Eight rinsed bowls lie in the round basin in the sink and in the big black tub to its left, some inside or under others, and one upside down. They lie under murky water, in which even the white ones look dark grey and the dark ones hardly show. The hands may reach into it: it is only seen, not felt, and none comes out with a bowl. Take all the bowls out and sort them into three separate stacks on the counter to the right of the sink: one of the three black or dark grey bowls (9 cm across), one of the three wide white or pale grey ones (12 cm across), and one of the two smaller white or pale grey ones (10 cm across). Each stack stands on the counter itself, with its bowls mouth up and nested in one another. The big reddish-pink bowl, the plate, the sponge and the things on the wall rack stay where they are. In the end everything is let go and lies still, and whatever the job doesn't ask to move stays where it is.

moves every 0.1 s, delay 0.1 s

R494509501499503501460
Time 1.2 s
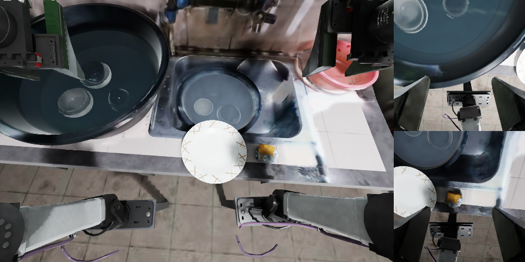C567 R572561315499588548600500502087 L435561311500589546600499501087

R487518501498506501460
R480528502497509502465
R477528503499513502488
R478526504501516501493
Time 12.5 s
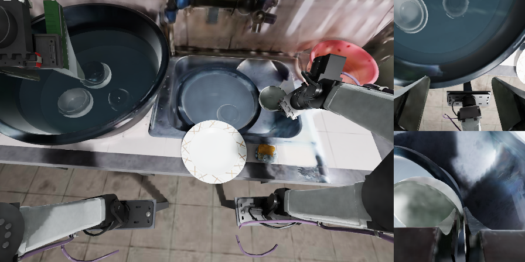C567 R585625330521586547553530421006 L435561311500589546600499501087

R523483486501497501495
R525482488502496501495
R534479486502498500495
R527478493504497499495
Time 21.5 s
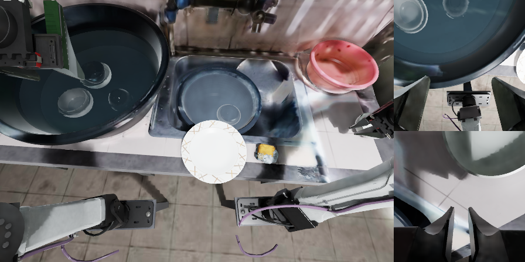C567 R639619307511596525553516417019 L435561311500589546600499501087

R472494511498491492500
R476494513499492491500
R475497514499492490500
R468501514497490490500
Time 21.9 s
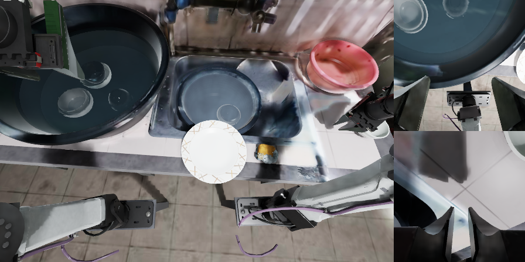C567 R628621312513596524563510423019 L435561311500589546600499501087

R474497514498492492500
R477497515499493492500
R476499514499494491500
R469502515498493491500
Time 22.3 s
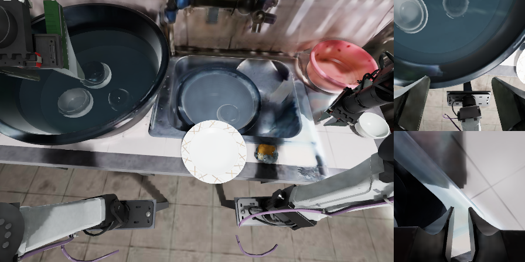C567 R617624317516596522573504432019 L435561311500589546600499501087

R475499513499494492500
R476499512500495492500
R476500511501497492500
R469502512500496492500
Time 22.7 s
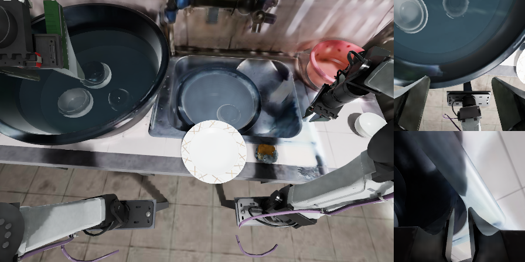C567 R608627322517596522579500439019 L435561311500589546600499501087

R474499511501497493500
R475499511501498493500
R474501510501498494500
R469504510500498493500
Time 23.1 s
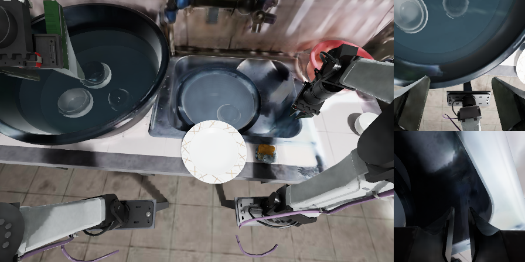C567 R597629327520595522583495445019 L435561311500589546600499501087

R474504507500498495500
R474506506499499495500
R473509506499499495500
R468513507498499494500
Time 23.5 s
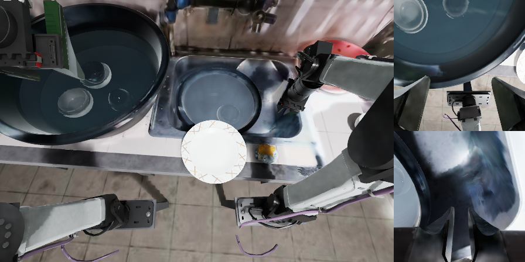C567 R587630331522595525586494449019 L435561311500589546600499501087

R473514504497499496500
R474515503497499496500
R474513505498500495500
R468513509498499494500
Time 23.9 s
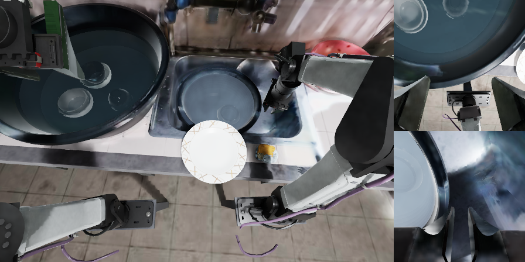C567 R577634334522595524588491453019 L435561311500589546600499501087

R473509508499499495500
R474507511500500495500
R474505513501500495500
R468508515501499494500
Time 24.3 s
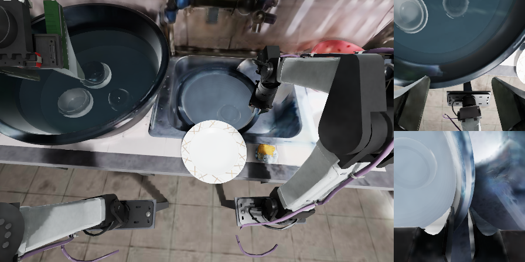C567 R566638336523595523590488458019 L435561311500589546600499501087

R474507510500499495500
R474507508499499495500
R474507510499500495500
R469509512499499494500
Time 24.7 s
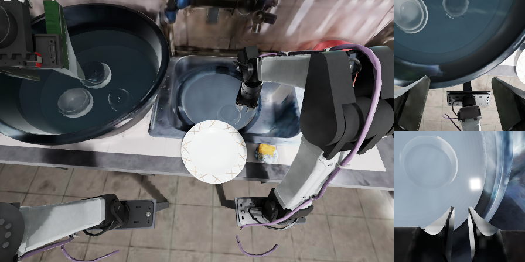C567 R555641341524594525591487461019 L435561311500589546600499501087

R475508505498499494500
R475508501497499494500
R476508501496500494500
R470510505497499493500
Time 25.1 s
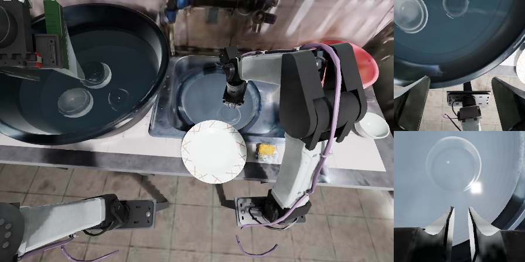C567 R544644346524593527593486465019 L435561311500589546600499501087

R477509500496499494500
R484515498496499493500
R492518499496500493500
R495520502496500493500
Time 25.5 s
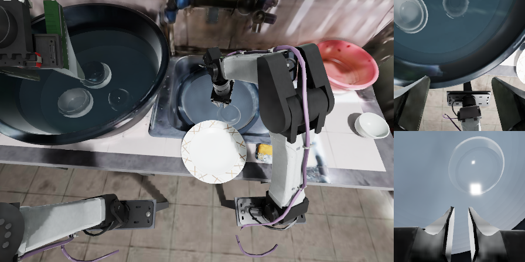C567 R533648349524593528594485468019 L435561311500589546600499501087

R496519501496500494500
R496512499497500494500
R501509498498500495500
R505508497498501495500
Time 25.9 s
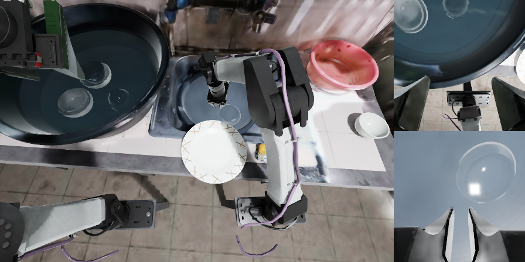C567 R531654351526593527594483469019 L435561311500589546600499501087

R507510497498501495500
R508511498498501495500
R508511500499501495500
R507509502500500496500
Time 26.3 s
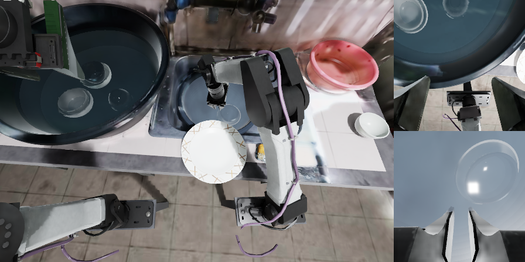C567 R531657350526593525593481470019 L435561311500589546600499501087

R506508504500500496500
R506505503500500496500
R506504502500500496500
R507502501500500496500
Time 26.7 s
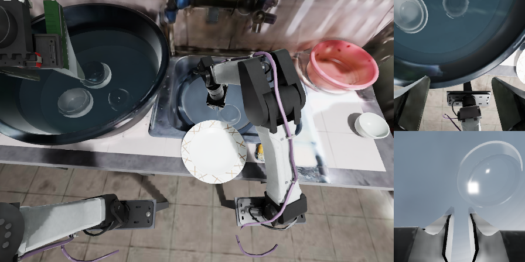C567 R531659351527593525593481470019 L435561311500589546600499501087

R507501501500500496500
R507501500500500496500
R507501500500500496500
R507501499499500496500
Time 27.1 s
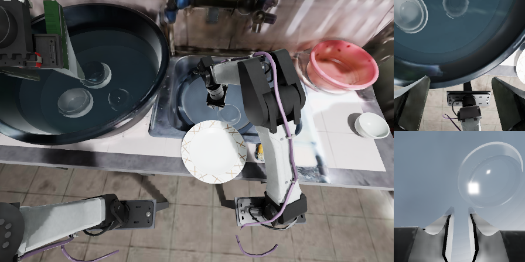C567 R531659351526593525593482470019 L435561311500589546600499501087

R507501499499500496500
R508501499499500496500
R507501499499500496500
R507501499499500496500
R507501499499500496500
R507501499499500496500
R507501499499500496500
R507501500500500496500
R506501499499500497500
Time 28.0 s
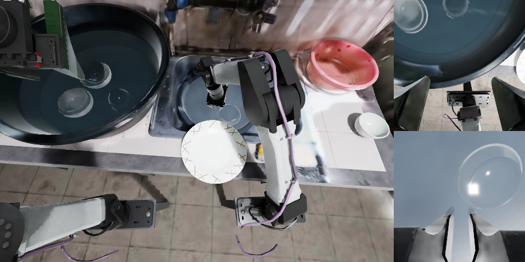C567 R531659352527593526593481469019 L435561311500589546600499501087

R504501498
R503501498
R504501498
R503500498
R503500498
R503500498
R503500498
R503500498
R503500498
R503501497
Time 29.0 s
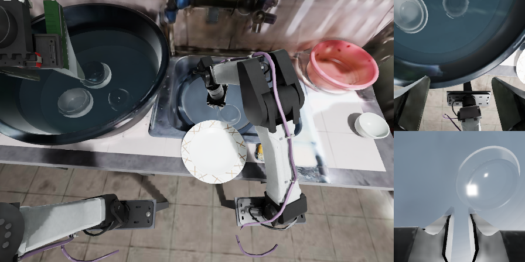C567 R532659352529592526593480469019 L435561311500589546600499501087

R503501497
R502500497
R502500497
R502500498
R503500499
R503501501501500500500
R506504500500500499500
R510508499
R510512500
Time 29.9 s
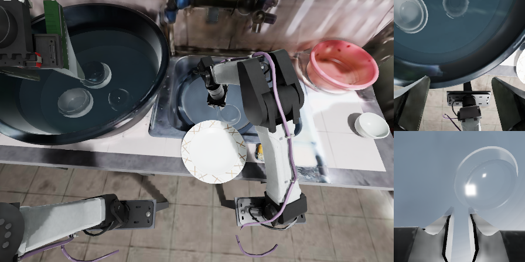C567 R532659352529592526593479470019 L435561311500589546600499501087

R509515501
R507516500
R505515500
R504512501
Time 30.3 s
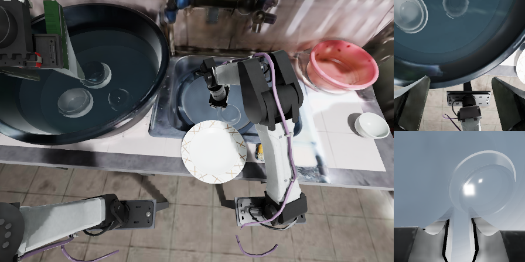C567 R535662352530592525593477470019 L435561311500589546600499501087

R504511502
R504512502500501501500
R503511502
R502507502
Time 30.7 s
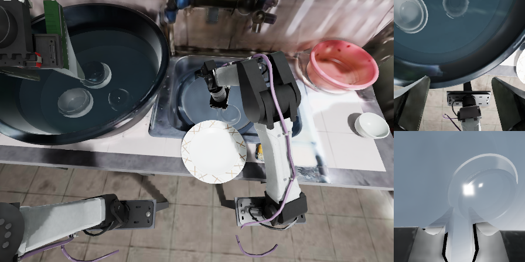C567 R536666352531592523592477470019 L435561311500589546600499501087

R500502504
R498499506502500502500
R498499505502500502500
R498499506503500502500
R498500504
R498500504
R498500504
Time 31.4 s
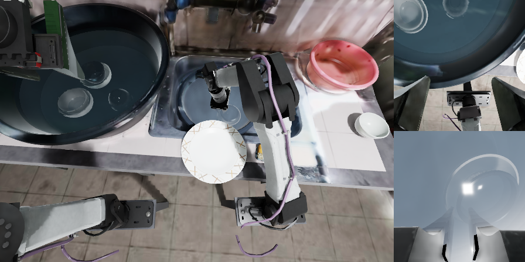C567 R537667352531592523592476470019 L435561311500589546600499501087

R499500503
R499500503
R499500503
R499500503
R499500503
R499500503
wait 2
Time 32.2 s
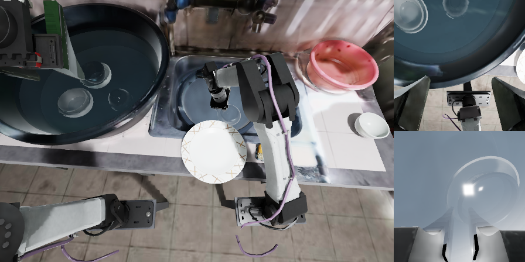C567 R537667353531592524593477470019 L435561311500589546600499501087

hold
R499500497
R499499497
R499498499
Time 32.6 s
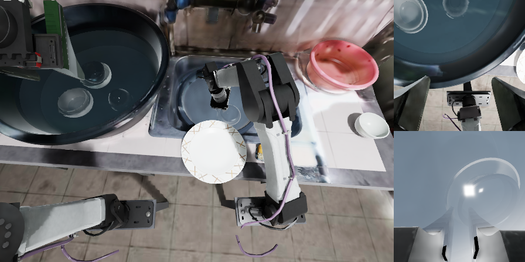C567 R537667353531592524592477469019 L435561311500589546600499501087

R498498500
R498498500
R498498500
R498497500
R498498500
R498498500500500501489
R498498500500500501489
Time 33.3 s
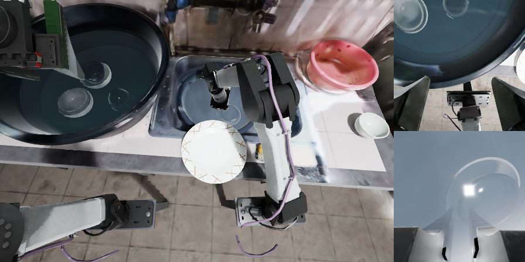C567 R537667353531592524592477469017 L435561311500589546600499501087

R498498500500500501494
R498498500
R498498500
R498498500
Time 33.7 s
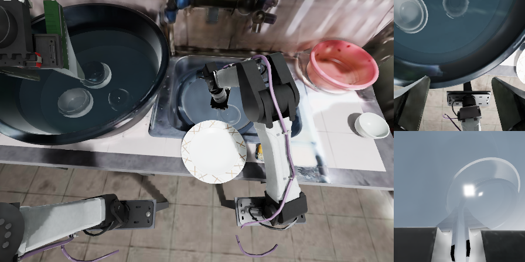C567 R537667353531592525593477469007 L435561311500589546600499501087

R500501504501500500500
R502505507503500499500
R502506507
R503508506
R504508504
R504508501
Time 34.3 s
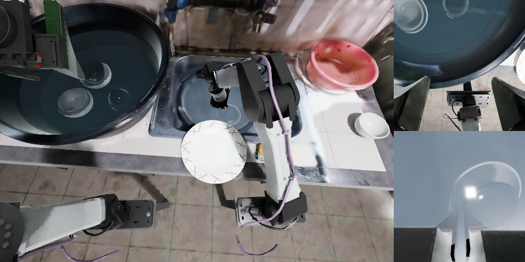C567 R536667354530592527593479469007 L435561311500589546600499501087

R504508500499500498493
R504508500499500498493
R504508499
R503508499
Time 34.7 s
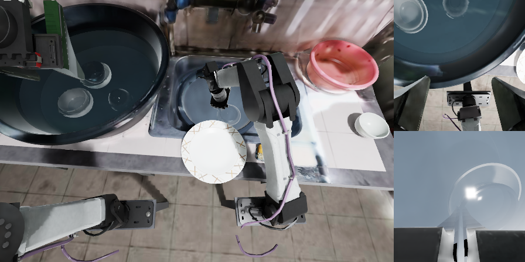C567 R537667355530592527593479469003 L435561311500589546600499501087

R503508500
R503497497498500499498
R502485495496500500498
R505463494
R507442493498500500498
R514422493502499500498
R519412492505498501498
R527416485504498500498
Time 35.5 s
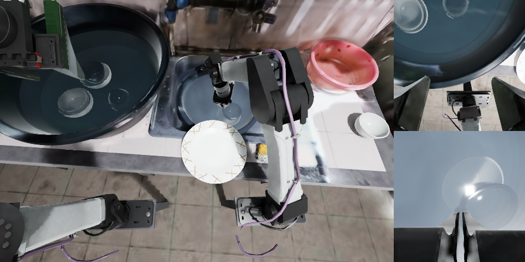C567 R539654353529592527593480469003 L435561311500589546600499501087

R532425480503497499498
R539436476502496498498
R543441474501495498498
R543452478501495498498
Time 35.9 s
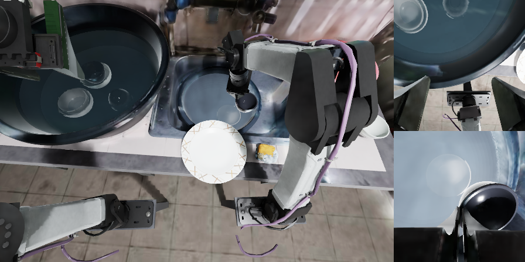C567 R549631349529590533593482468003 L435561311500589546600499501087

R541462482502494497498
R537471483501493497498
R525480487500494498498
R526482490501494498498
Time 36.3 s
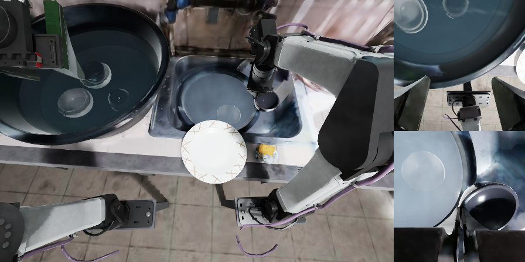C567 R563620343530589535593480470003 L435561311500589546600499501087

R530483490502494498498
R538482488503494498498
R530481496505494498498
R529481500507493498498
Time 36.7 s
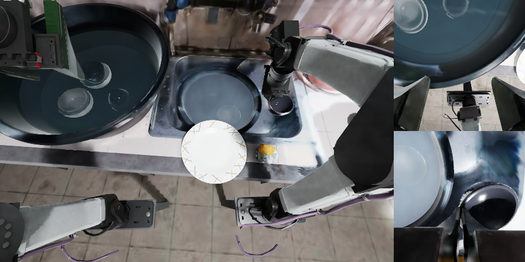C567 R574618338531589533594478473003 L435561311500589546600499501087

R529483501507492498498
R537484497506493498498
R530483501506494498498
R529482502505493498498
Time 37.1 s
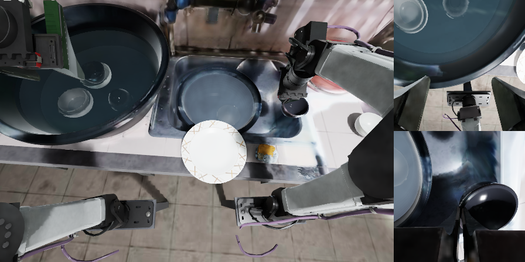C567 R586616334531589534594477475003 L435561311500589546600499501087

R530482501505492499498
R537482498504493499498
R530482500505494499498
R529480501503493499498
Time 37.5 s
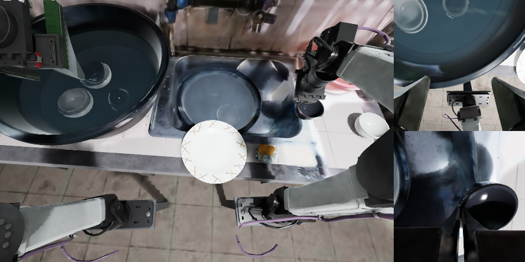C567 R597615331530589534595477478003 L435561311500589546600499501087

R530479501502492500498
R538476499501492500498
R530480501500494500498
R526489499498493501498
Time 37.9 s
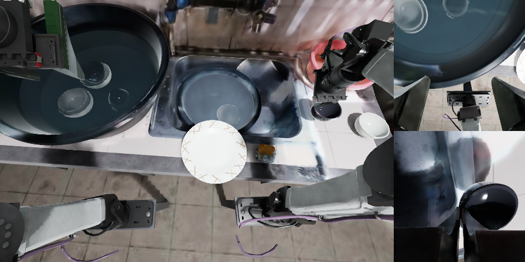C567 R608611328529589535595477480003 L435561311500589546600499501087

R521498498495492503498
R523501496495494504498
R521500497496495503498
R516498500497495502498
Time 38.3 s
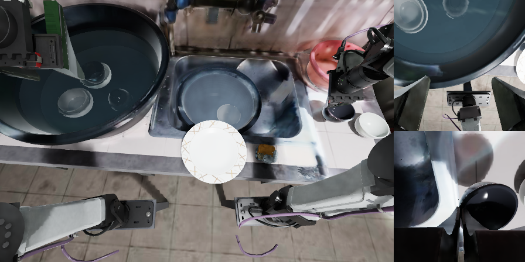C567 R617611326526591531596478484003 L435561311500589546600499501087

R508496503499495501498
R505500505500496501498
R503502505500496501498
R504505505500497501498
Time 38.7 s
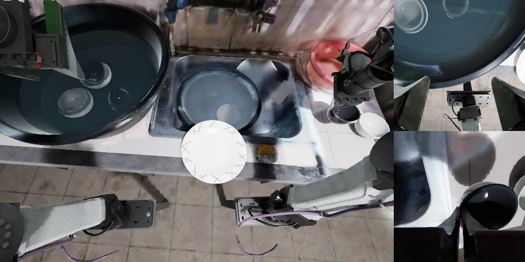C567 R620611325525592530597478487003 L435561311500589546600499501087

R505507504
R505507505
R505508505
R504508506
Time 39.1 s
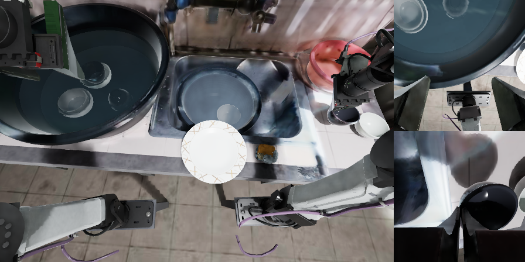C567 R621613324524593529597479488003 L435561311500589546600499501087

R503507506
R503505507
R502503507
R502503507
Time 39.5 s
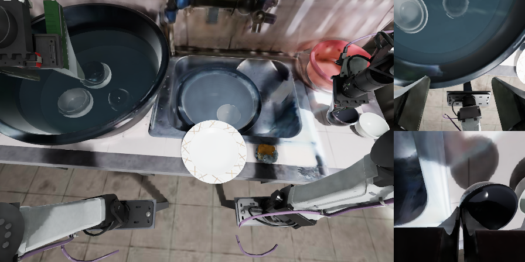C567 R621614324524593529597479489003 L435561311500589546600499501087

R502504507
R502503507
R502503507
R502503507
R502503507
R502503507
R502503506
R502500504
R501499503
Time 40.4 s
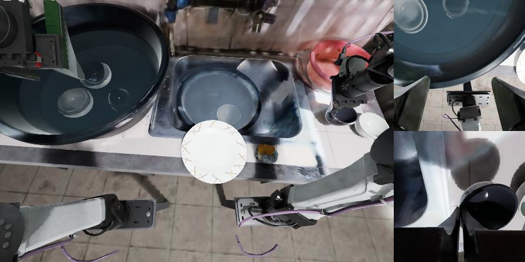C567 R621615325523593529597480489003 L435561311500589546600499501087

R501499502
R501499502
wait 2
R502502506
R503505511501500499498
R502513511
